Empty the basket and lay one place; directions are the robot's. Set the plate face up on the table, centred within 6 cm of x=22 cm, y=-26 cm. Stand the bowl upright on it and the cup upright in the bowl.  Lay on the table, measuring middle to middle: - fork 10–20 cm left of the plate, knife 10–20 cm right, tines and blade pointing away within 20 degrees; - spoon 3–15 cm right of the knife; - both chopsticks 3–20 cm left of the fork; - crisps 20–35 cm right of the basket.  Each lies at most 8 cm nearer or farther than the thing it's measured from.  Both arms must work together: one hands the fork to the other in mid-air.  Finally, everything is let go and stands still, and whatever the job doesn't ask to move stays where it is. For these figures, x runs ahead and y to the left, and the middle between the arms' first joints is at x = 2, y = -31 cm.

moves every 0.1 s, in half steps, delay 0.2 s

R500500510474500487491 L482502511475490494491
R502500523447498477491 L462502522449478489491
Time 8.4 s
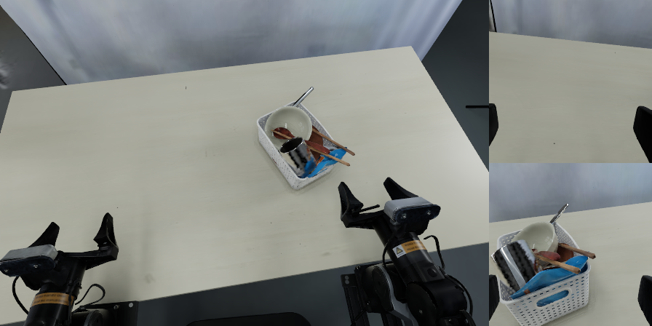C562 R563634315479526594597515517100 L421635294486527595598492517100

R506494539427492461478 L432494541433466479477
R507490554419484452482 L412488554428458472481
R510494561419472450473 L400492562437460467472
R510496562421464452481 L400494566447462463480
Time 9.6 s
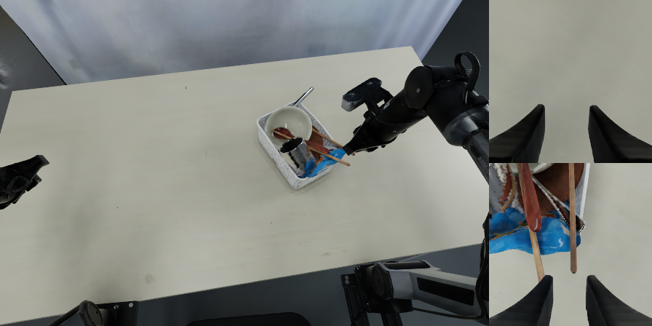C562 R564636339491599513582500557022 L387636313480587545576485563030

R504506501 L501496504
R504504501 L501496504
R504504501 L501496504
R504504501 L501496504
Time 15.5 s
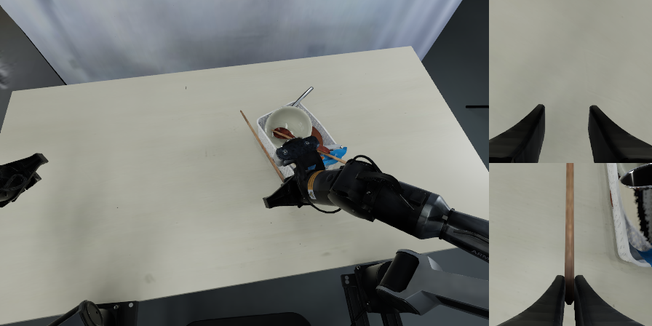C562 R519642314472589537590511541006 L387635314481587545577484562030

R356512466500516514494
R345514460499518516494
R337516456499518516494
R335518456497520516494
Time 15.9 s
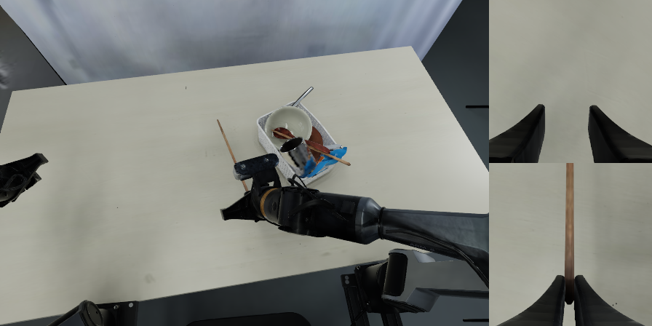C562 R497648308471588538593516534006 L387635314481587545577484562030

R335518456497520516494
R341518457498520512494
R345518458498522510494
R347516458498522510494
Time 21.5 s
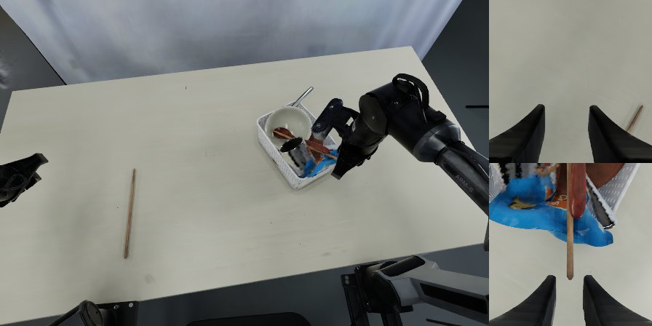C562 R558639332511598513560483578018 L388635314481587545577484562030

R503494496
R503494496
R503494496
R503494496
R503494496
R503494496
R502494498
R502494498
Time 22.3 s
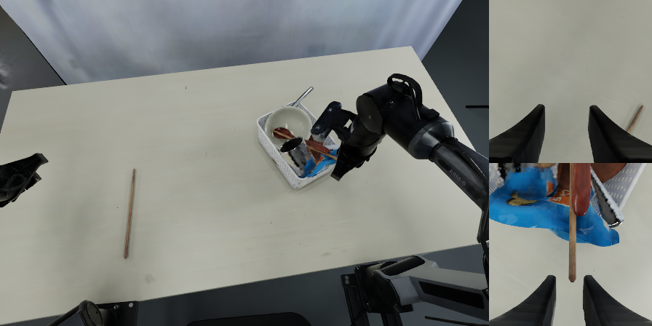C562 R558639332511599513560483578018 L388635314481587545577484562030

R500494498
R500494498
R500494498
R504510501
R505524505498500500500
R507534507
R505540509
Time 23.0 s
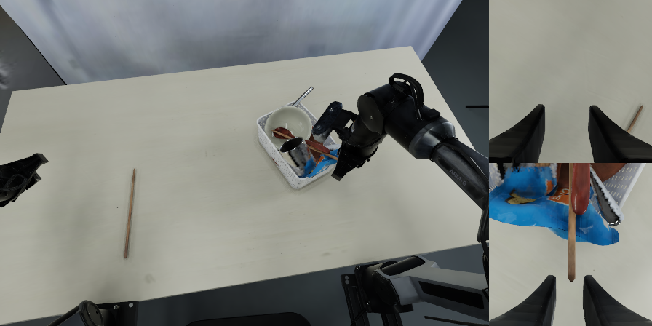C562 R559640332511599512560484578018 L388635314481587545577484562030

R505540507
R503538507
R501526506
R501514504
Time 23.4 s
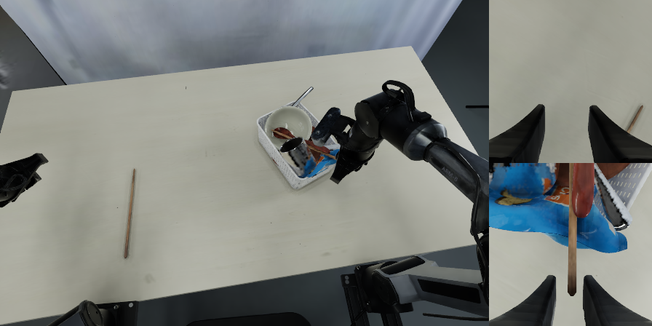C562 R559646333511599511560484578018 L388635314481587545577484562030

R501506504
R502504502
R502504502498500498481
R502504502498500498481
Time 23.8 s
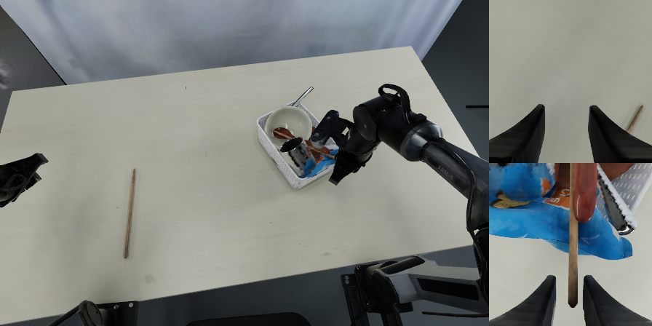C562 R559648333510599512560484578018 L388635314481587545577484562030

R502502502500500498493
R502502502500500498495
R502502502500500498495
R502502502498498498495
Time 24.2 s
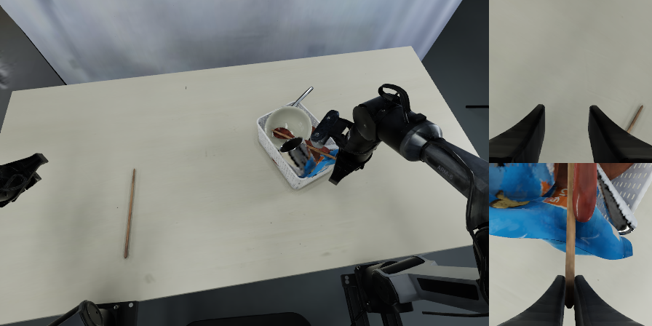C562 R559648333510599512561484578006 L388635314481587545577484562030

hold
hold
hold
hold
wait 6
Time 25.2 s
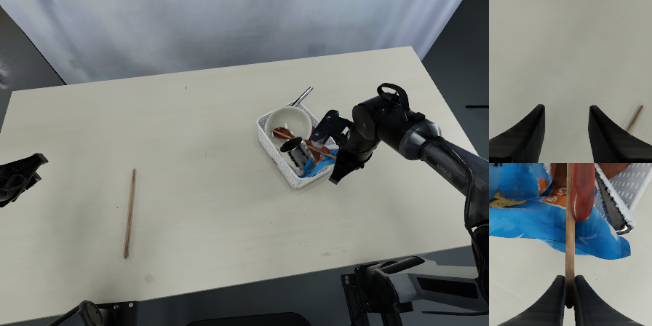C562 R560648334511599511560484578006 L388635314481587545577484562030

R509490483500504500495
R518478466500508500495
R531468450504508501495
R540460440506510501495
R555454428513510504495
R566450420517510505495
R567446416523508506495
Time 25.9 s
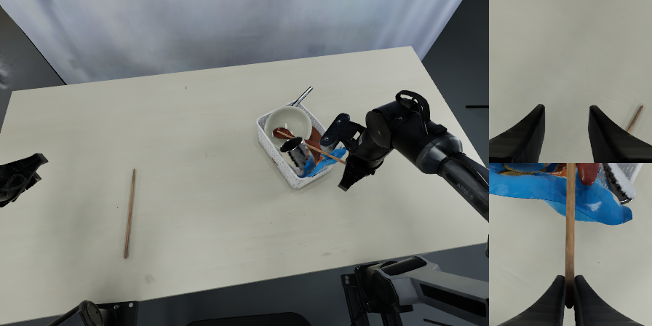C562 R565642326511598515562482576006 L388635314481587545577484562030

R563446417525506510495
R519444436533510522495
R475444453541512535495
R442468470529514533495
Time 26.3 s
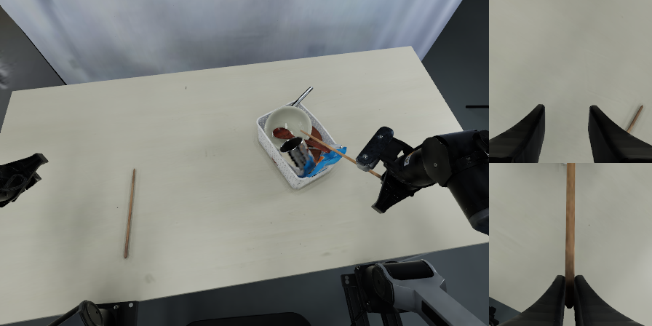C562 R576632314508596528565474571006 L388635314481587545577484562030

R429494478514514527495
R424512481503516519495
R430518482500518514495
R427518486500520514495
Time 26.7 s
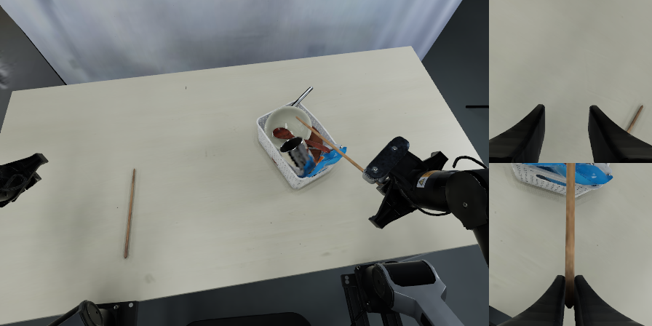C562 R566628310496592539571475566006 L388635314481587545577484562030

R421520489498520514495
R405526488497522516495
R391528486497524518495
R369532482496526522495
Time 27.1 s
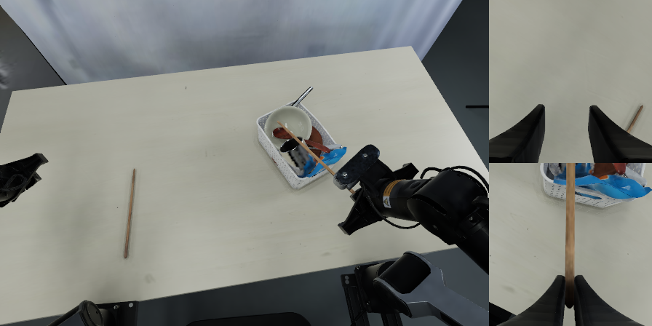C562 R554632306494593536576481563006 L388635314481587545577484562030

R351534479494528525495
R331534478493530527495
R321532476493530529495
R318534476493530531495
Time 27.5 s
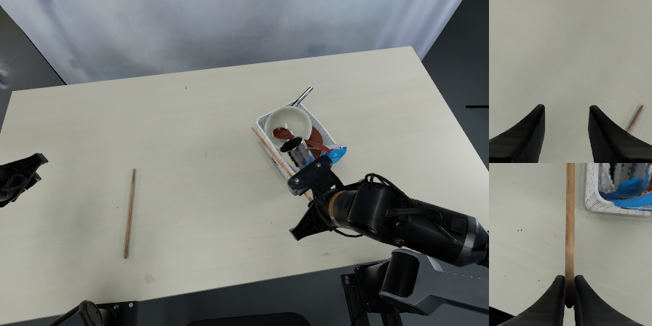C562 R530640302492594532584489553006 L388635314481587545577484562030

R316530473493530531495
R316530473491528531495
R316530471491528531495
R318530472489526531495
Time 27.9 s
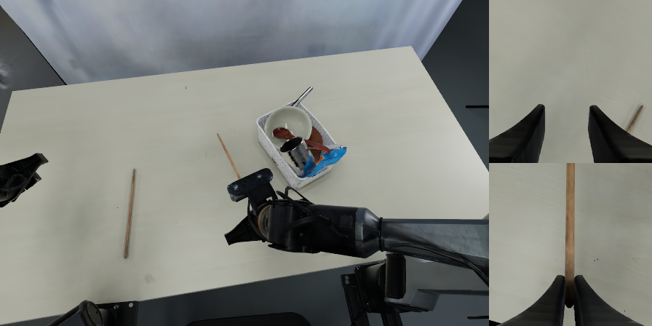C562 R505646299487594530591500542006 L388635314481587545577484562030

R318528472489528531495
R320526472489526529495
R321526470489528529495
R321526468487528528495
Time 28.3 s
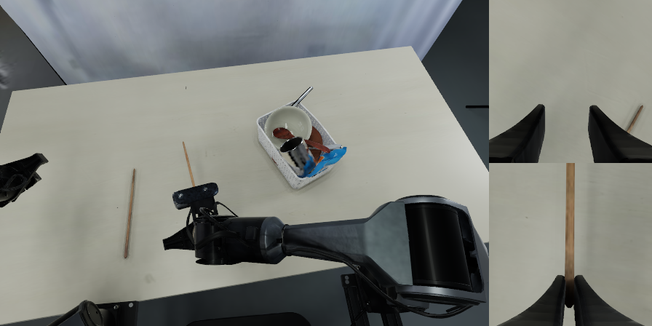C562 R472655294478594528595514528006 L388635314481587545577484562030

R323526466485528528495
R355544470488524522495
R387562475489520516495
R438562485492514511495
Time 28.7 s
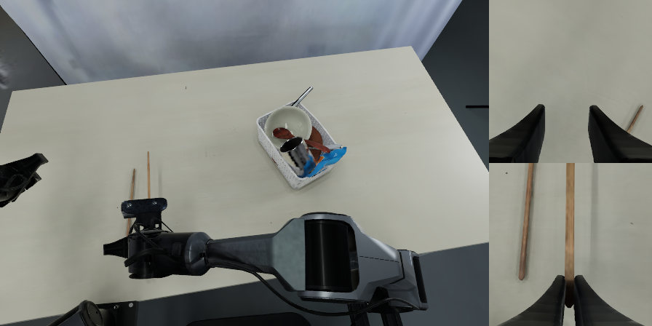C562 R445662289468591526595528517006 L388635314481587545577484562030

R472552495495510507495
R492522499497506506495
R490496498499504508495
R492486501499502506495
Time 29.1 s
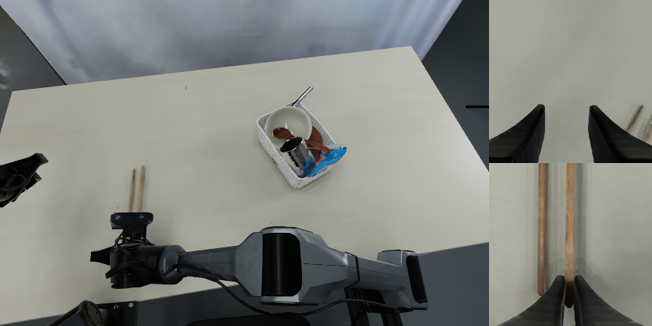C562 R436675287468591525595530510005 L388635314481587545577484562030

R494486501499502506495
R494484501499502506495
R494484501499502506495
R494484499499502506495
R494486501499502506495
R494486501499502506495
R494484501499502506495
R494484499499502506495
R494486501
R494486501
R494486499499502506514
R494484501499502506514
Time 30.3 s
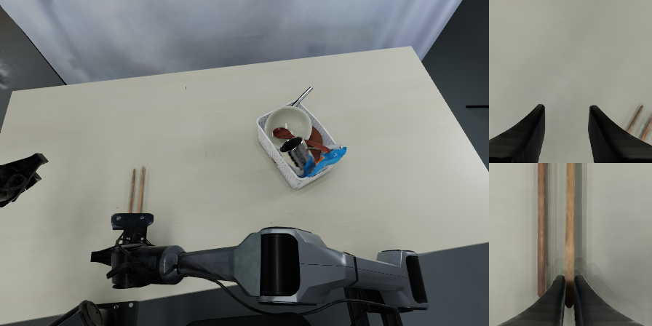C562 R435676287468591525595531509005 L388635314481587545577484562030

R494484501499502506510
R496486501
R496486501
R496486501
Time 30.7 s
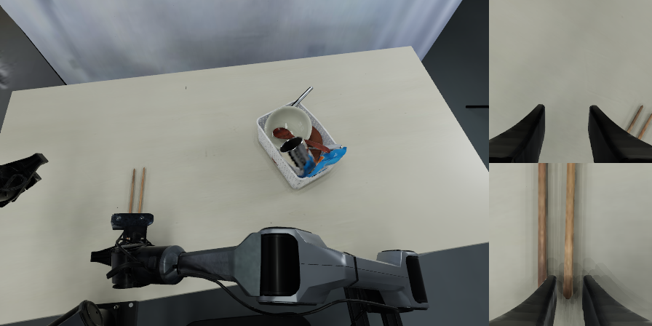C562 R435676287468591525595531509018 L388635314481587545577484562030

R501456496
R507428493
R544402505503494494500
R578386519509484483500
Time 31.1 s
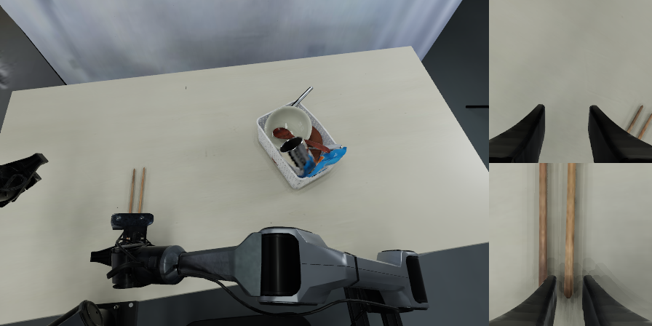C562 R435673287466591525594533509018 L388635314481587545577484562030

R622410547514470468500
R646438571515462458500
R662458588512458455500
R666466589510456455500
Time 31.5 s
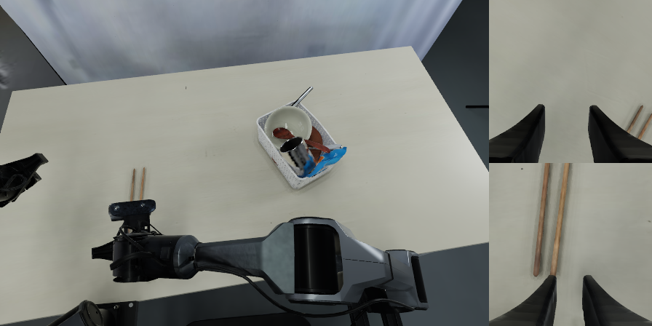C562 R450657292474593526595519526018 L388635314481587545577484562030

R662464586507458461506
R660462584504460462506
R661462582499462467505
R661462580497466469500
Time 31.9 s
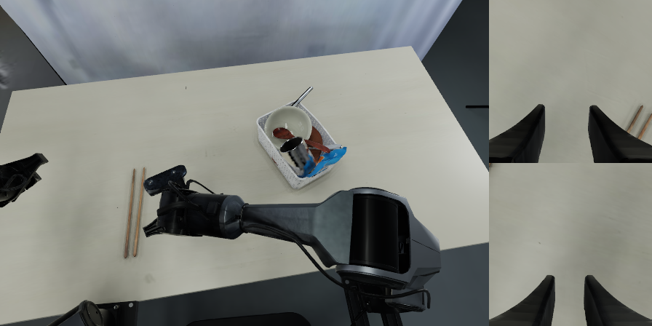C562 R475652307490596526587496549023 L388635314481587545577484562030

R663462580494470473500
R661462578494472475500
R661462578493476479500
R660462575493480483500
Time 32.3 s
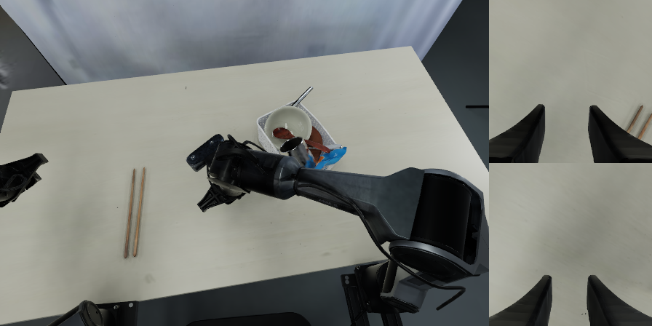C562 R501646321501597523574484565024 L388635314481587545577484562030

R660462575492484485505
R660464573492486487505
R654472571490488488500
R651480566488490488500
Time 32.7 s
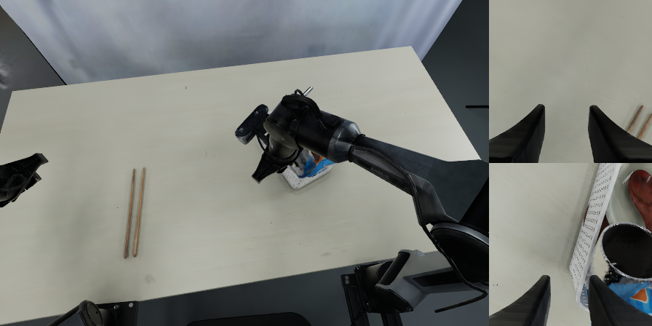C562 R527640336507598521565480573028 L388635314481587545577484562030

R603510542484494489500
R557532524481500491500
R519532507485504495500
R504516501492504499500
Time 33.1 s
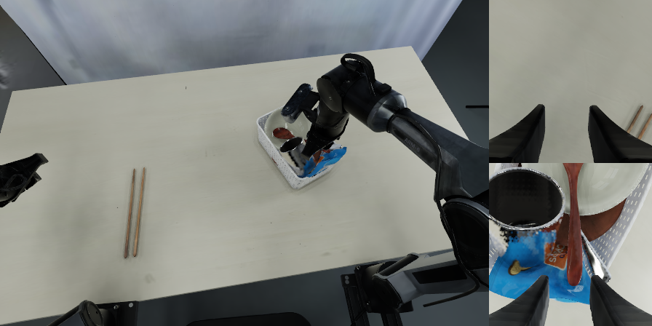C562 R546641344514598513559481578028 L388635314481587545577484562030

hold
R500494500
R500494500
R500494500
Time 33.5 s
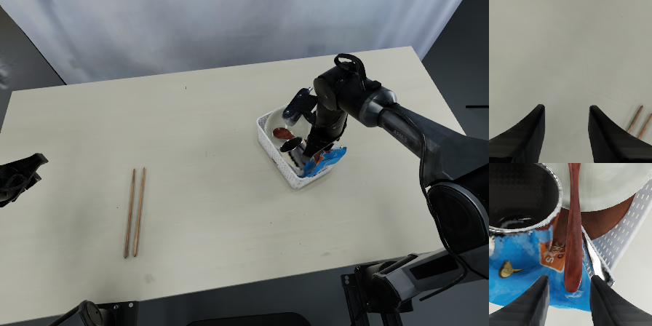C562 R547644345515598510559483579028 L388635314481587545577484562030

R500494500
R500494500
R500494500
R500496498
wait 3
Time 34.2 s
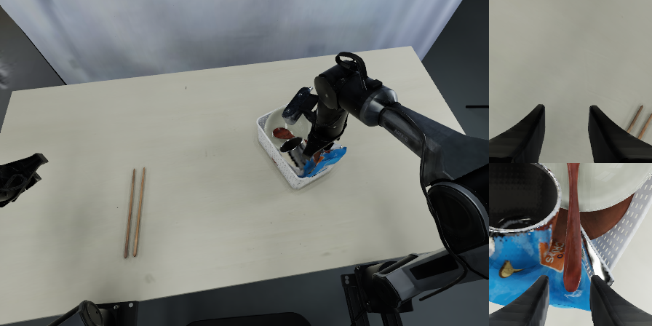C562 R547643345515598509560484578028 L388635314481587545577484562030

R504514503
R507530505
R509540508
R509548508
R507548507
R505544507
R503532505500498500471
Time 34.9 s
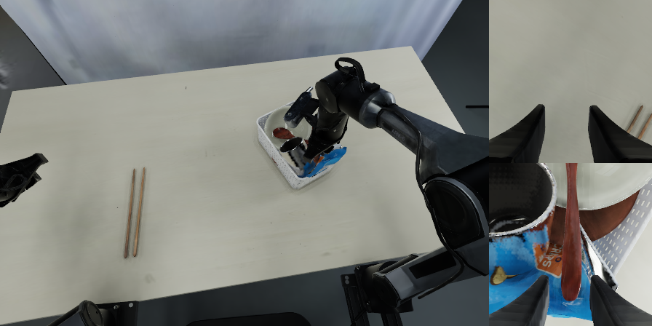C562 R548649345515599508561485578028 L388635314481587545577484562030

R503520505500500500471
R502512502500500500484
R502510502500500500485
R502510502500500500485
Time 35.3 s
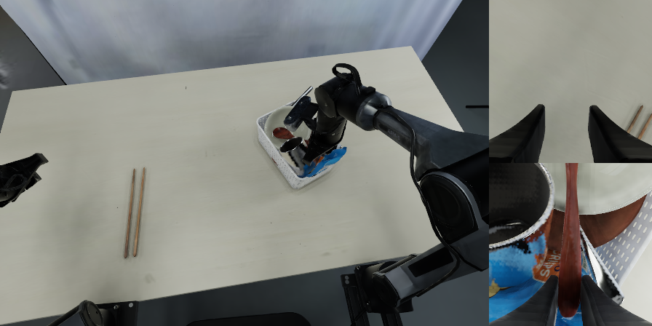C562 R548652345514599508561485578015 L388635314481587545577484562030

R502510502
R502510502
R502510502
R502510502
R500508500
R500508500
R500506500
R500506500
R500506500
R500506500
R500506500
R500506500
R500504500
R498504500
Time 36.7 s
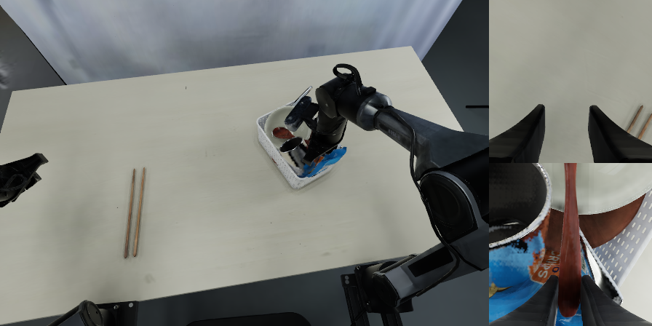C562 R549652346514599508561485577015 L388635314481587545577484562030

hold
hold
R498474498
R498448498502498500490
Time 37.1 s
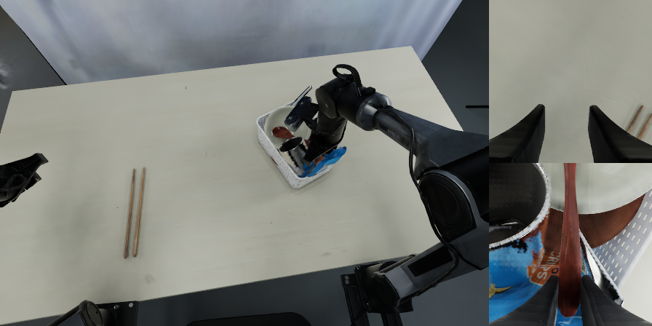C562 R549653346514599508562485577015 L388635314481587545577484562030

R499410496514498514490
R496376497528498529490
R480380452533512534490
R461402406531524532490
R452444372519532521490
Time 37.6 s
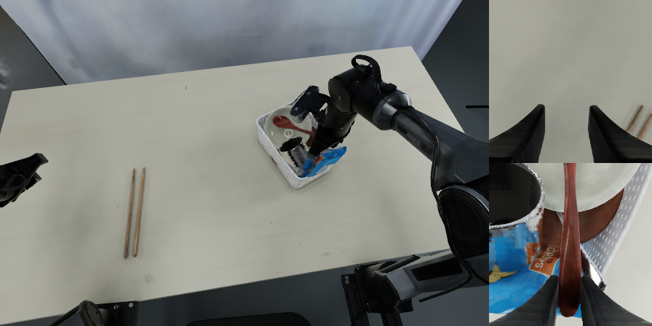C562 R548639345504598519564483575015 L388635314481587545577484562030

R447470367512536514490
R456486375509536508490
R466494379506536503490
R471504384506536503490
